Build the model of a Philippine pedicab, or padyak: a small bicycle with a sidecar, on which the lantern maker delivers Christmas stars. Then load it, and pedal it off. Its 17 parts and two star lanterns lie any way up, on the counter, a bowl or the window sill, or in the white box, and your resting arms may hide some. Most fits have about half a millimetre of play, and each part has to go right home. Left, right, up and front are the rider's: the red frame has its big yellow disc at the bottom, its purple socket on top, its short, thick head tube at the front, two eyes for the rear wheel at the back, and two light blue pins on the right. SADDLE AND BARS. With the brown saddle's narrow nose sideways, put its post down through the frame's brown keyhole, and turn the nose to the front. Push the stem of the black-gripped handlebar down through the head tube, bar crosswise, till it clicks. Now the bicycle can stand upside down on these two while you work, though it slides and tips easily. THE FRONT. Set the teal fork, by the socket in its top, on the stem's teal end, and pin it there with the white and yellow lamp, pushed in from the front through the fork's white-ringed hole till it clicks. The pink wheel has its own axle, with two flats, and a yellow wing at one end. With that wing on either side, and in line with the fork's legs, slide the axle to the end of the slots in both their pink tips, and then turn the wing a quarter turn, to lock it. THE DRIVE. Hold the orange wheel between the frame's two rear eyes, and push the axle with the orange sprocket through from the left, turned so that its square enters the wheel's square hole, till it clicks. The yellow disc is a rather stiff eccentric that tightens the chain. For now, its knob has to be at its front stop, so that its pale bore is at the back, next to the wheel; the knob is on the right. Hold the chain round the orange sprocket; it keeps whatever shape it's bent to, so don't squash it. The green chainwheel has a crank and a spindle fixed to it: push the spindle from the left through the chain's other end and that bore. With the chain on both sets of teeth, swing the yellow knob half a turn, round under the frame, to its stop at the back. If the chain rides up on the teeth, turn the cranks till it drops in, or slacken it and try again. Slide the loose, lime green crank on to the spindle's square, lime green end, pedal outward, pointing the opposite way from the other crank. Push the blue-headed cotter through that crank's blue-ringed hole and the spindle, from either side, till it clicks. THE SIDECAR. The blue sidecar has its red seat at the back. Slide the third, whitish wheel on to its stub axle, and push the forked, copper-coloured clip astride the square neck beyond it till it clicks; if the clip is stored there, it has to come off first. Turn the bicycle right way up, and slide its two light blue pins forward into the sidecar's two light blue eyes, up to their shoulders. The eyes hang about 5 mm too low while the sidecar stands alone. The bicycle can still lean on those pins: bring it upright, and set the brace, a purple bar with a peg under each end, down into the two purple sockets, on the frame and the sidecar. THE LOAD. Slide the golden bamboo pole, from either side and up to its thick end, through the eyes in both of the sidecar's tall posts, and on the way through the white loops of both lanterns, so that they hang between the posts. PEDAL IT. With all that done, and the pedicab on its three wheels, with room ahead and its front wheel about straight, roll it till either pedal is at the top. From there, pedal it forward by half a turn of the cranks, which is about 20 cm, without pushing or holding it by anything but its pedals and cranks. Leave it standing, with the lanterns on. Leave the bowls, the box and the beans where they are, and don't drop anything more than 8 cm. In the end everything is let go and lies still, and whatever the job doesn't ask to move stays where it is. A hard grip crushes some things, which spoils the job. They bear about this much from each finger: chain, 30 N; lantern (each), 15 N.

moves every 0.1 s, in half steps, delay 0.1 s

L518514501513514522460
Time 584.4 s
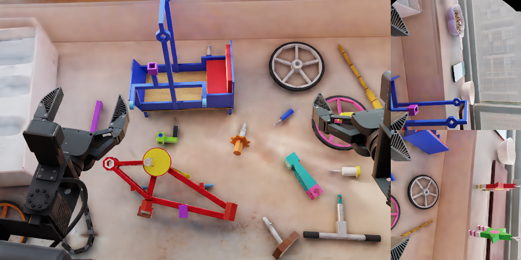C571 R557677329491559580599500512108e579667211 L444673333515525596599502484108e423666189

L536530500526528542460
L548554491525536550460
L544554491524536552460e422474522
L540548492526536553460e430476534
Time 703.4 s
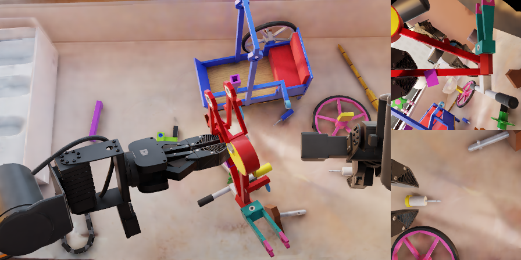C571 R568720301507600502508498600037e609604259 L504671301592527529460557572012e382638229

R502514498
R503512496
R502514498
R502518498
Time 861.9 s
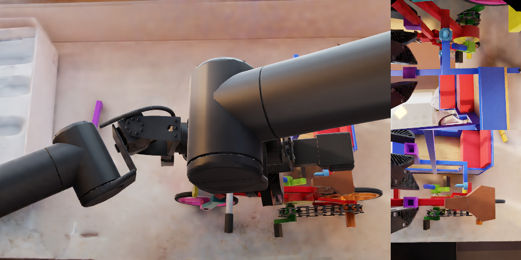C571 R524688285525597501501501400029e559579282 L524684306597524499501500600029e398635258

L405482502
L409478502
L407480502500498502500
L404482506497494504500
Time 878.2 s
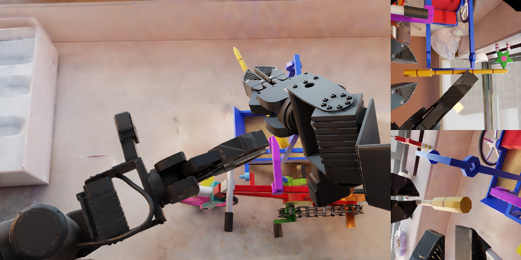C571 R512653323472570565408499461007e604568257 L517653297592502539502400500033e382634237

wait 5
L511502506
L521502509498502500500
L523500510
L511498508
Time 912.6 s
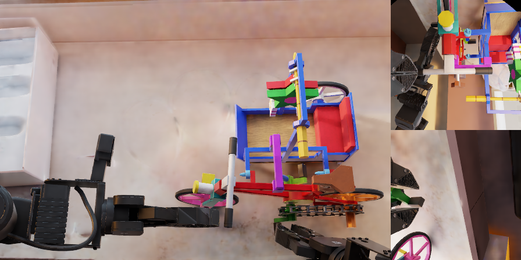C571 R528715270458582539411455500031e624623210 L499671270597525499525403500003e373621231

R489520506
R493512503
R496506499500500500495
R500504498500500500495
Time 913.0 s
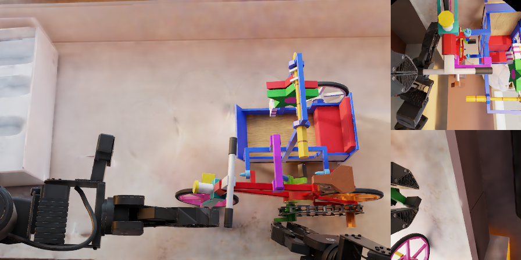C571 R527717271458582539411455500031e623626210 L499671270597525499525403500003e373621231

R498502498500500500490
R498502498500500500490
R499502496500500500490
R500502498500500500490
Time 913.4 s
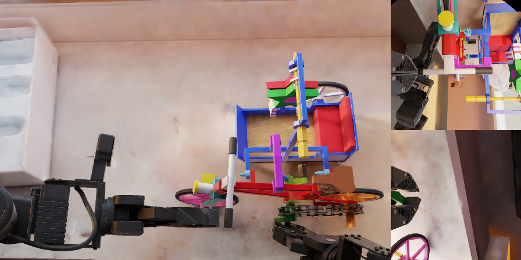C571 R527717271458582540411455500020e623627209 L499671270597525499525403500003e373621231

R500502498498500500491
R500502498498500500491
R500502498500500500495
R502502498500500500495
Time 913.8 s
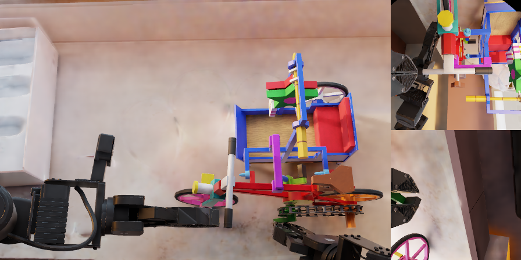C571 R527717271458582539411455500018e623627209 L499671270597525499525403500003e373621231

R500500498500500500495 L504500499
R500500498500500500505 L509502497
L512504498
L512502498
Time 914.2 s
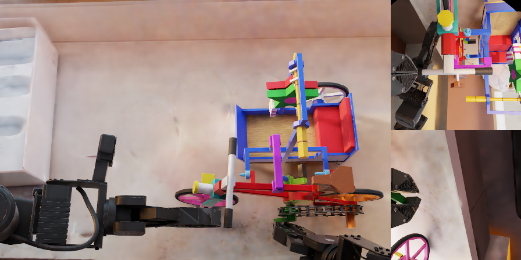C571 R527718271458582540411455500018e623627209 L500672270597525499525403501003e374622231

L512502498
L512502498
L508502499
hold
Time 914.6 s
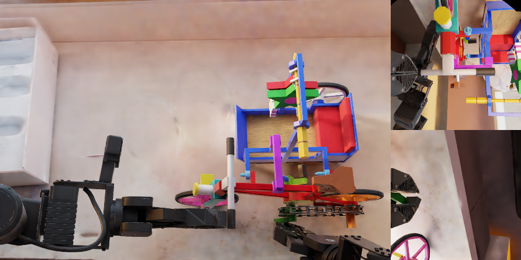C571 R527718271458582540411455500018e623627209 L502672270597525499525403501003e374623232

hold
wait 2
L471492502
L443484501
R498502502 L430480508501496504527
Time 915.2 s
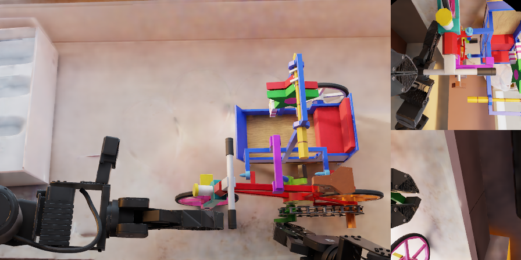C571 R527718271458582540411455500018e623627209 L497671269597525499525403501003e372619230

R496504501 L430478509501494508527
R496504501 L436476506499494508520
R494506501 L438476509501492508507
R492506501 L436474508501492508500
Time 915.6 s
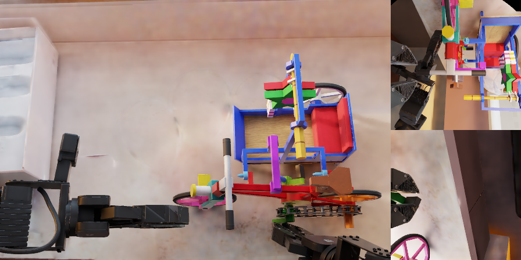C571 R526718271458582540411454500018e622628209 L483667271595530503530405503029e368608223

R492506501 L432474510501492508500
R494506501 L452480509501494506500
R491506503 L452480507501494508500
R490508502 L443476505499492508500
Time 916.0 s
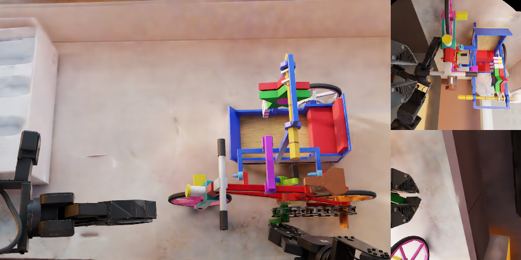C571 R524719271458582540411454500018e621630209 L473664272593535507535406504029e366598217

R488508502 L431474512500490510500
R492506501 L452482509501494508500
R494504501 L452480511501494506500
R491504503 L440476509499492508500
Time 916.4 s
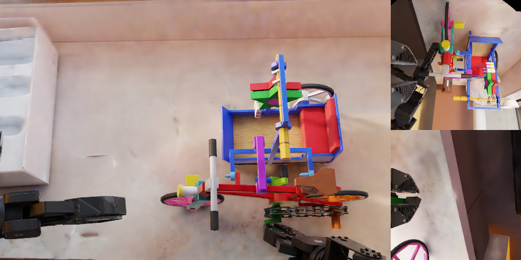C571 R522720271458582540411454500018e620633209 L462660273591540512540408507029e367589211

R490504502 L429476513500490510500e510444473
R492504501 L450480509501494506500e509458483
R494502501 L459488504499496508500
R494502501 L461486504499494506500
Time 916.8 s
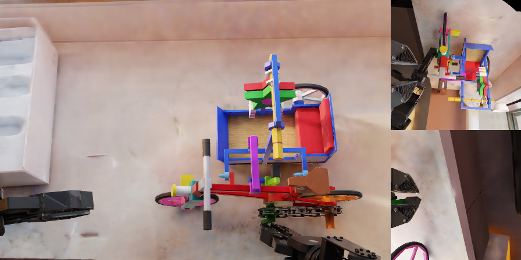C571 R520720271458582540411454500018e619634209 L450656275588545516544411509029e368581206

R496502501 L462486508501494506500
R496502501 L469488505501496504500
R496502501 L475488504499496504500
L479490505
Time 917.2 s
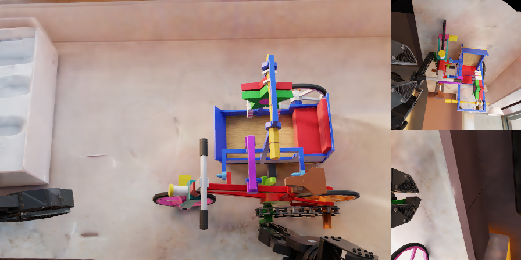C571 R520721271458582540411454500018e618635209 L444654275586548519547412511029e369577204

L483492505
L485494504502498502500
R498500502 L483494504
L488492502
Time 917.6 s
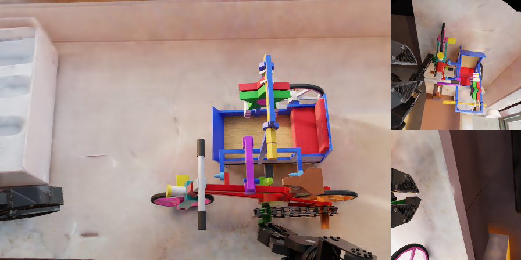C571 R519721271458582539411455500018e618636209 L440652276585549520548413512029e369576203

R496500501 L492494501
R494500501 L496496501
R496500501
hold
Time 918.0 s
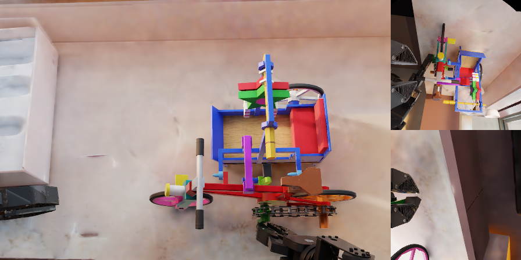C571 R519721271459582540411455500018e618636209 L439652276585550520548413512029e370575202

hold
hold
hold
hold
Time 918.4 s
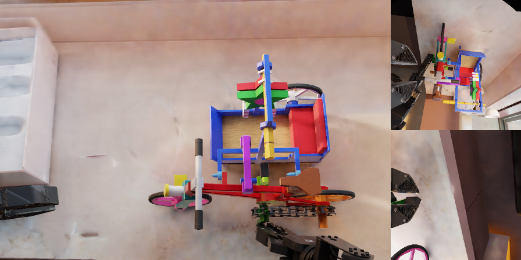C571 R518721271458582539411455500018e617637209 L439652276585550520548413512029e370575202

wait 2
R498500500
R496502499
R490500500
R488500500
R482498499
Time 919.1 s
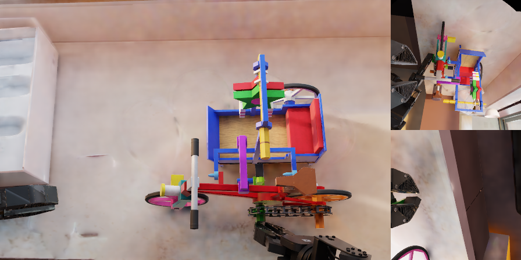C571 R517721271458582539411455500018e617638209 L439652276585550520548413512029e370575202

R478494501
R474490500
R472488500
R470482499
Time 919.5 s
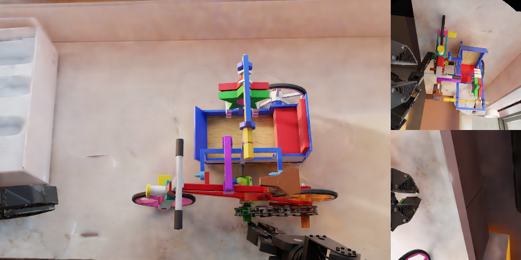C571 R513720271459582539411455501018e614642209 L439652276585550520548413512029e370575202

R468478499
R461474502
R459470506
R454466507
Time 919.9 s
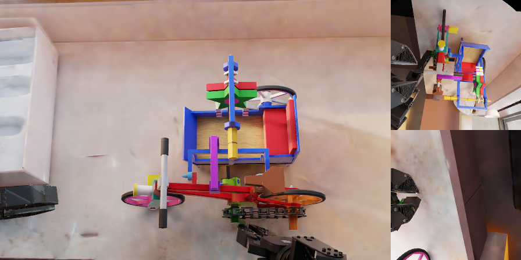C571 R508719270460583538410456501018e611645210 L439652276585550520548413512029e370575202

R452464507
R448464506
R447466504
R450472507
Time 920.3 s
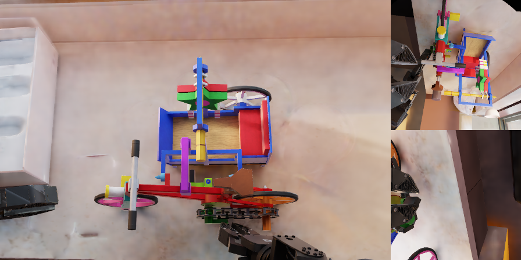C571 R499713270459583539411455501018e605651212 L439652276585550520548413512029e370575202

R448474506
R445474506
R443476505
R441480505
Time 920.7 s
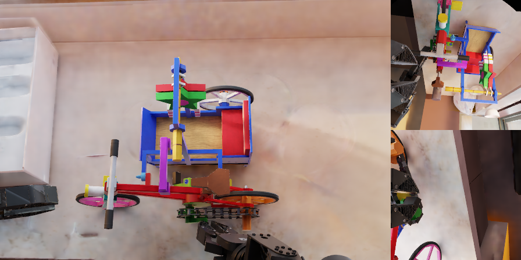C571 R489709271459582539411455501018e596658214 L439652276585550520548413512029e370575202

R439482505
R439486503
R437488502
R441494503
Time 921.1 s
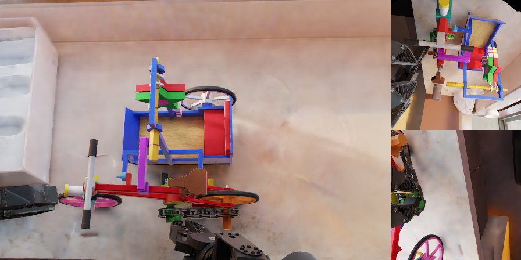C571 R476706271458582539411455500018e585664217 L439652276585550520548413512029e370575202

R451496503
R463500502
R481500503
R486502502
